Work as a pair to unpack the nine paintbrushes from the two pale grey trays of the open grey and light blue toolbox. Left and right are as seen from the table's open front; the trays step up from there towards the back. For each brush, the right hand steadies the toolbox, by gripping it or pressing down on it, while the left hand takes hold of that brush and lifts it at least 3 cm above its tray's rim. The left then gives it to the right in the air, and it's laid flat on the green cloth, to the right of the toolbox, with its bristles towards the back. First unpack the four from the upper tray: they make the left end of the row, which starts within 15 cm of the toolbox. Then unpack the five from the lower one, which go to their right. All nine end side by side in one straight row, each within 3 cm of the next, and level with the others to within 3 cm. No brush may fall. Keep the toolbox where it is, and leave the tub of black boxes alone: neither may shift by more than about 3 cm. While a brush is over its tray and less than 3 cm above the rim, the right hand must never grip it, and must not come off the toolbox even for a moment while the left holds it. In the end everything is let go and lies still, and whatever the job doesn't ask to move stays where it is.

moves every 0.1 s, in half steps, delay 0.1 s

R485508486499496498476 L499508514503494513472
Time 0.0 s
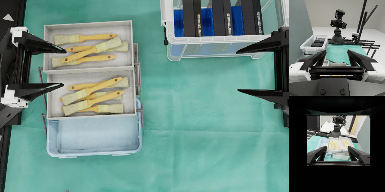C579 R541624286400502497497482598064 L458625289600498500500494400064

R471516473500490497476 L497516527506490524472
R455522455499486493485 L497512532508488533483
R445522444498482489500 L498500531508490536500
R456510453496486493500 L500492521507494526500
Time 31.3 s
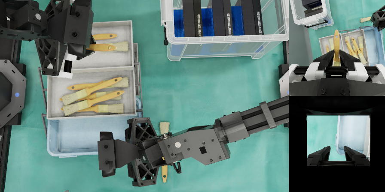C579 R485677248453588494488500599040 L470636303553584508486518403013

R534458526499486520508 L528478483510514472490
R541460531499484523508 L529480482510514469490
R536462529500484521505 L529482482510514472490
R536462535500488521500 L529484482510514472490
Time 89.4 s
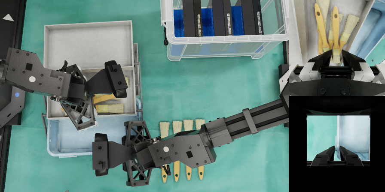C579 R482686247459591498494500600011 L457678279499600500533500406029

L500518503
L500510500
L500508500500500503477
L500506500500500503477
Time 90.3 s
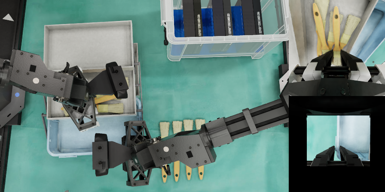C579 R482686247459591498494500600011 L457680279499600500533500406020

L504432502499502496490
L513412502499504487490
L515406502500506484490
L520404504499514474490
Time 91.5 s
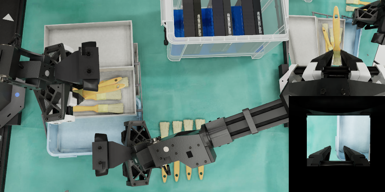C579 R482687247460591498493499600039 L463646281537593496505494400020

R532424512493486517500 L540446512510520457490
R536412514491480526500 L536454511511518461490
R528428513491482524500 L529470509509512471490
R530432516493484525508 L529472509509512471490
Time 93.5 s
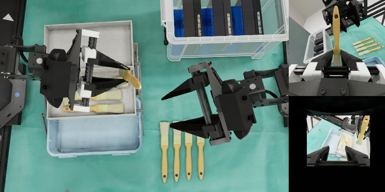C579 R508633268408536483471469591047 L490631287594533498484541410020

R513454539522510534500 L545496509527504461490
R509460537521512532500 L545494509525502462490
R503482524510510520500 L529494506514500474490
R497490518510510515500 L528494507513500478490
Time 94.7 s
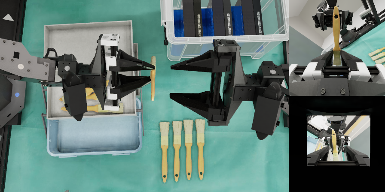C579 R508619280400503504501438578047 L502633288600504498496564423020

R481506490505504503500 L507482505
R485506489 L505486503
R489506488 L503490503
R491508487 L501494502
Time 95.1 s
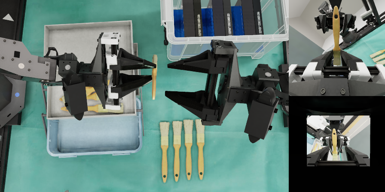C579 R506619280400501507505436577047 L502631288600502499498564423020

R491506487
R491508487
R494506490
R496502495
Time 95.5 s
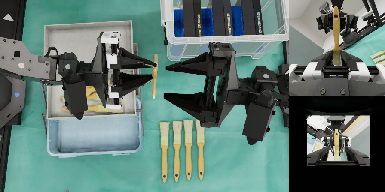C579 R506620279400502506504436577047 L503630288600502499498564423020

hold
hold
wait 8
R484498500500500503500
R469498501498502507500
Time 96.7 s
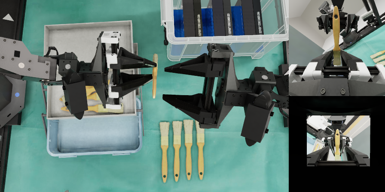C579 R505620279400501506504436577047 L503631288600502499498564423020

R463498503498502507500
R467498505
R483498507500502503460
R492498509500502500460
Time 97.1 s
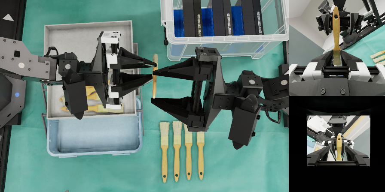C579 R499620277400499506505437577035 L503631288600502499498564423020

R498498513498502501472
R499502508499502498491
R499502508500502500494
R499504508499502498494
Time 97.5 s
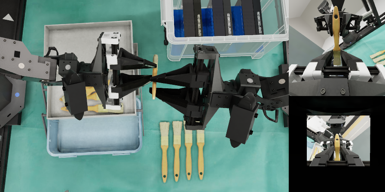C579 R499619278400498506506437577013 L503631288600502498498564423020

R500504506499502498494
R500504506 L500500500500498500514
R501504504 L500502503500498500509
L499500498503500500506
hold
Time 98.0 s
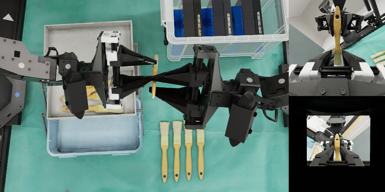C579 R499619278400498507506437578013 L503631289600502500499563422029

hold
hold
R519502497503496497490 L483500496498500501507
R539504495502494496490 L466502498500500503507
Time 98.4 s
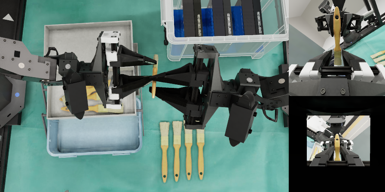C579 R499620278400499507506437578013 L502630289600501500499564423031

R552508486500486484490 L452506500493500517505
R555514481500478473490 L445514498484500530500
R553522475502474466490 L448516498479498540500
R551532476504474465490 L452520497477496544500
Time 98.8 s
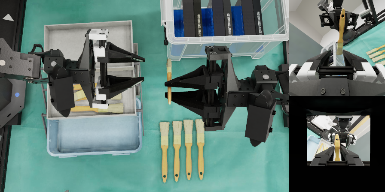C579 R507622276401510497492437577013 L495629289599511500493559420036

R549540470504476462490 L458522497477496544500
R549542468507476462490 L460514498476494542500
R546546462508476461490 L462510496478492541500
R544546462509476462490 L462510496479492543500
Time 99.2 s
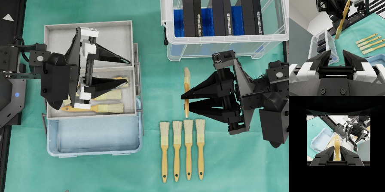C579 R517630270408535482463440571013 L487633288592540499482542411036

R541546459511476464490 L462514496483492541500
R541542453511474467490 L462514496483490541500
R540546449511474467490 L462514496482488543500
R539548447512474465490 L461514495483488541500
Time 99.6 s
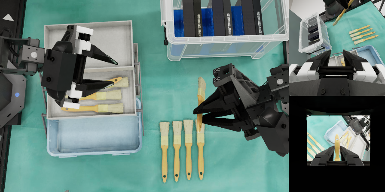C579 R524639264422556473441446560013 L480636289579561500479527406036

R536554447514474464490 L462516493483486541500
R534556448514476464490 L462516493485486543500
R533560450515476466490 L462522491486486544500
R533562450518476466490 L464524492487484543500
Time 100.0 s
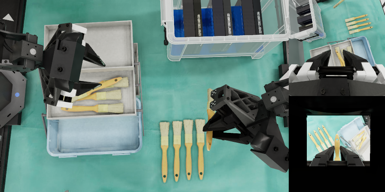C579 R531650256440574469423456546013 L473638288561579500483513402036

R531566451521478466490 L462526491489484545500
R529564451519478467490 L464524492490484543500
R527566455522478467490 L462526493491482545500
R527568458522478467490 L462526493493482543500
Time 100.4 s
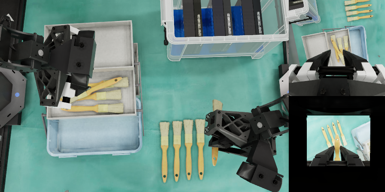C579 R536660250458587472411467532013 L467641287543590500491504401036

R524568460523478469490 L462528491494482545500
R524570463525480468490 L462528491496482544500
R522574465526480469490 L458534492498486540500
R522576467527482471490 L455536491499488533500
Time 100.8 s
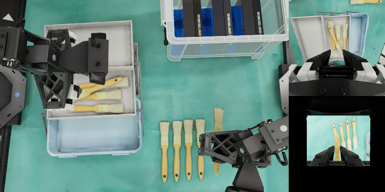C579 R540675244482597484402484515013 L459646286516599500503499400036

R519576473529482472490 L469524492500494521500
R514570477526484475490 L482518495501498513500
R511554482518488481490 L489516496499500508500
R507544486511494491490 L490512498501500507500
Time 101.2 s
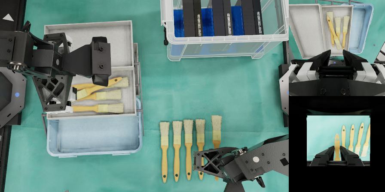C579 R543688240498600498400498505013 L457647286510599500506499400036

R504536489506496495490 L490512498501500507500
R502532490 L490512498501500507500
R502526490 L493510498
R503520492 L496506498
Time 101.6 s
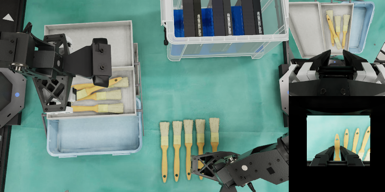C579 R543693240501600501400501504013 L456648286508600500506499400036

R505512493 L497504500
R507512496
R509514498
R510518496
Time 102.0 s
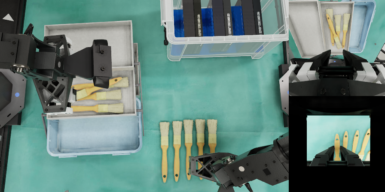C579 R542696239500600500400500504013 L456649286507600500506500400036

R510520496
R510514499
R510508499
R511504498
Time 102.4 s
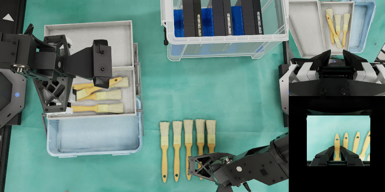C579 R542698239500600500400500504013 L456649286507600500506500400036

R510502499
R511502498
R510502499
R506500500
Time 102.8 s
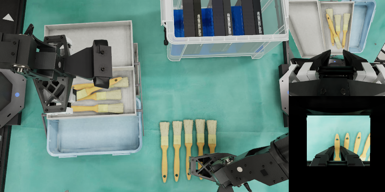C579 R543699239500600501400500503013 L456649286507600500506500400036

hold
hold
hold
R499498498500500500515
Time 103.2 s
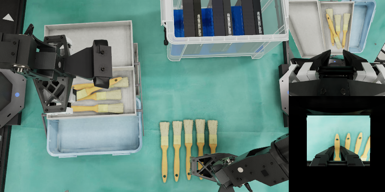C579 R543699239501600501400501503013 L456649286507600500506500400036

R499498498500500500515
R499498498500500500513
hold
hold
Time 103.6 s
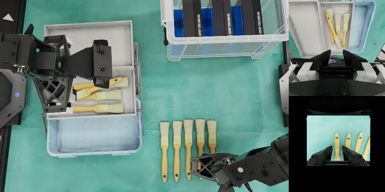C579 R544699239501600501400501503027 L456649286507600500506500400036

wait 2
R493480498 L497510500500496500494
R489464499 L494522502498492501494
R483440499497512505500 L493532501498486501500
R477426501496524511500 L491536502498480504500
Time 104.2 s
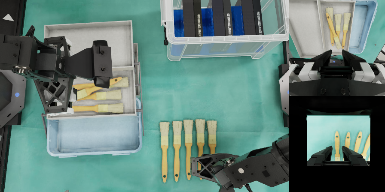C579 R543696239502600502400502504027 L455651285506600500509499400031

R467422505495536512513 L491538502500476506500
R458424507493540514513 L493538504498474507500
R450430512493542514508 L494538502498474507500
R442432516493544514500 L494538502498474507500
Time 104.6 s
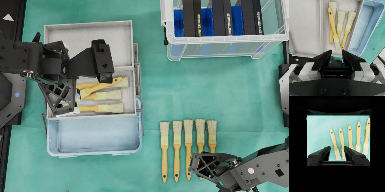C579 R539684239495600500403496524039 L454657285503600500524499403030

R439436516493544514500 L495540504498476507500
R434438516493544514500 L495542504500476506500
R430444517492544515500 L497544505501484504500
R425448518492544515500 L498548504500494503500
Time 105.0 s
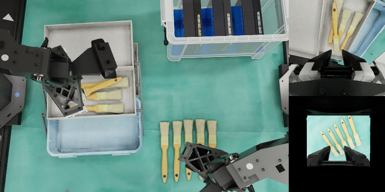C579 R530674240488599498413490549040 L453664285499600499537500407030

R424458519491544514500 L498544504
R421466519492544512500 L498542504
R419474520491544511500 L500536503
R418478522491544511500 L498532504
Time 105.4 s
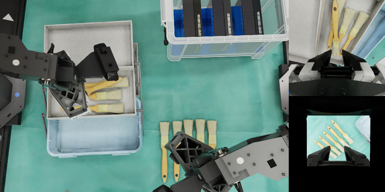C579 R519667242480598497431487571040 L453671285499600499539500408030

R415486522489544512500 L498528504
R415492522491544514500 L498524504
R415500519489544515500 L498516504
R415506519488542513500 L498508504
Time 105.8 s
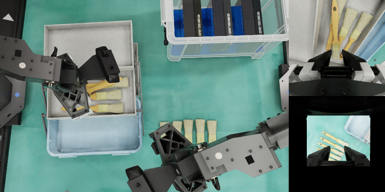C579 R506665244473596498453489588040 L453675285499600499539500408030

R415516519486542515500 L498504504
R415526522486542515500 L498504504
R420540518485540516500
R428548515486536515500
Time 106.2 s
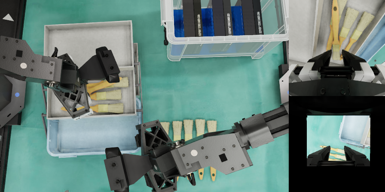C579 R492670245465594498481495598040 L452676286499600499539500408030

R445538511489524512500
R458534510494514508500
R465532509497508505500
R468530512498506504500
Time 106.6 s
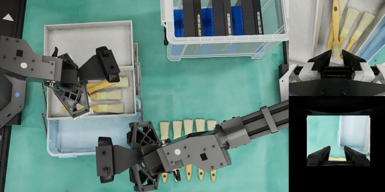C579 R486677245461592498491499600040 L452676286499600499539500408030

R471524512498504504500
R475512511498504504500
R481510512
R484510512
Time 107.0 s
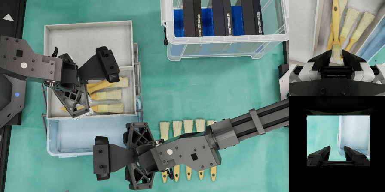C579 R484682245461592498493499600040 L452676286499600499539500408030

R486510512
R488514513
R489514515
R492516515
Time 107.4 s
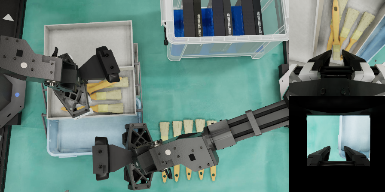C579 R483684245460592497493500600040 L452676286499600499539500408030

R493512517
R495508515
R495504515
R493502517
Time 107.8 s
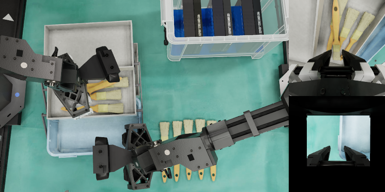C579 R483686245460591497493500600040 L452676286499600499539500408030

R495502515
R495502515
R495500512
R498504510
R500502503
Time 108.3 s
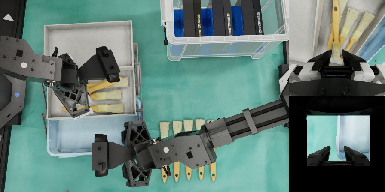C579 R482686247459591498494500600040 L452676286498600499539500408030

hold
hold
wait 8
R500500503500500500468 L501512502
R498498501500500500468 L501526504500498500500
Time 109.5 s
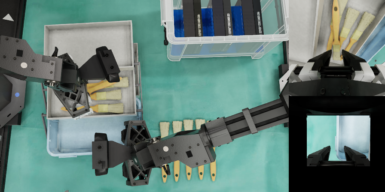C579 R482686247459591498494500600034 L453677286499600499539500408030

R500500500500500500479 L501526502
L498522501
L498514501
L498508501
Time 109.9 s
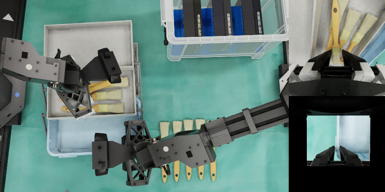C579 R482686247459591498494500600011 L453680286499600499539500408030

L498504501501498502476
L497502503501498502476
L496502501500498500487
L497502500500498500488
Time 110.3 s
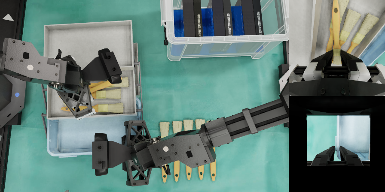C579 R482686247459591498494500600011 L453680286499600500539500408019

L497502500500498500488
hold
L497478500
L497456500
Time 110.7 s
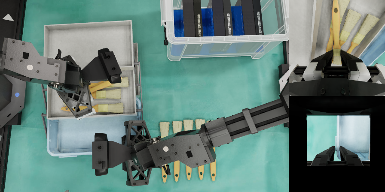C579 R482686247459591498494500600011 L453680286499600500540500408019

L503428500500504494490
L516410500499506487490
L518404500500508484490
L523404501500516476490
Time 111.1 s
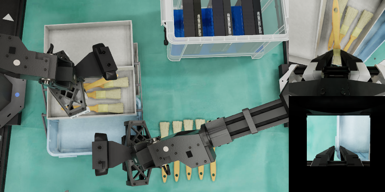C579 R482686247459591498494500600011 L452671286499600500539500408019

L527402500502522466490
L523426501500516470490
L527430503503518468490
L533424501505524463490
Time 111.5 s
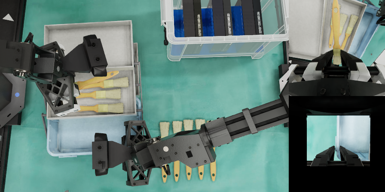C579 R482686247459591498494500600011 L454658286514599499528495404019

R500500500500498500530 L540418502507526457490
R500500500500500500530 L542418503509526455490
R510476502498498504521 L548426503510526454490
R522456504498494504500 L549430505511526455490
